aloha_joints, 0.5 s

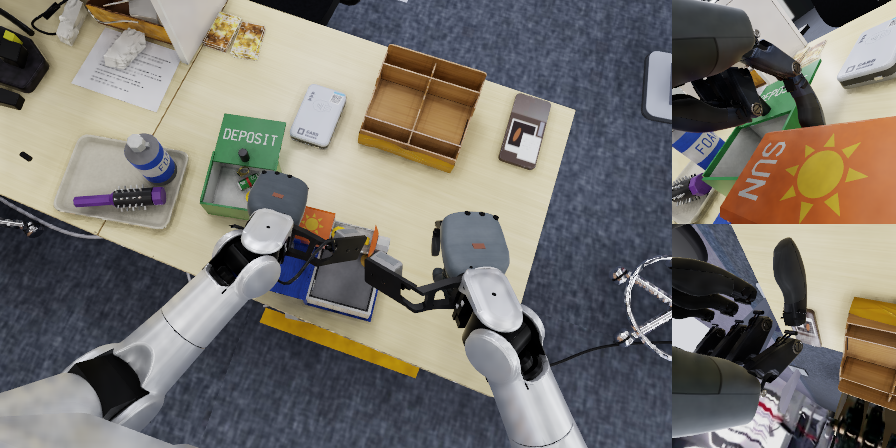R joints -25 -10 40 -103 42 47 38, 390 -109 153, 0 0 -100, 94 34 0, 19, tips 22 90 50, 6 138 129, -22 86 78, -43 102 81, -63 119 75. L joints -17 -10 -24 -82 -73 -40 35, 405 126 85, -2 13 -99, -100 -7 1, 68, tips 20 -57 56, 17 -160 142, -18 -102 59, -38 -117 64, -56 -130 67. Camera 195 -10 851, 28 9 -96, 29 -96 0
[-0.300, -0.181, -0.422, -1.425, -1.282, -0.701, 0.609, 0.66, 0.020, -0.057, 0.056, 0.017, -0.160, 0.142, -0.018, -0.102, 0.059, -0.038, -0.117, 0.064, -0.056, -0.130, 0.067, -0.436, -0.172, 0.698, -1.802, 0.732, 0.815, 0.660, 0.18, 0.022, 0.090, 0.050, 0.006, 0.138, 0.129, -0.022, 0.086, 0.078, -0.043, 0.102, 0.081, -0.063, 0.119, 0.075]

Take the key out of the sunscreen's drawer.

[-0.305, -0.180, -0.408, -1.508, -1.270, -0.793, 0.626, 0.80, 0.020, -0.057, 0.056, 0.017, -0.163, 0.142, -0.018, -0.102, 0.059, -0.038, -0.117, 0.064, -0.056, -0.130, 0.067, -0.398, -0.124, 0.639, -1.803, 0.829, 0.866, 0.591, 0.17, 0.022, 0.090, 0.050, 0.006, 0.138, 0.129, -0.022, 0.086, 0.078, -0.043, 0.102, 0.081, -0.063, 0.119, 0.075]
